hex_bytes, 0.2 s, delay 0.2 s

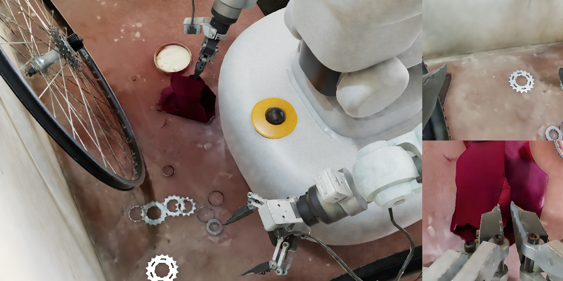R -39 1119 793, -38 83 -40, 10 47 88, 10. L 37 910 268, -79 56 -25, -30 1 96, 92. Camera 1183, 0 88 47, 100 0 0

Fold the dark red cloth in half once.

7D1879848800800800B2F800800800800800800000
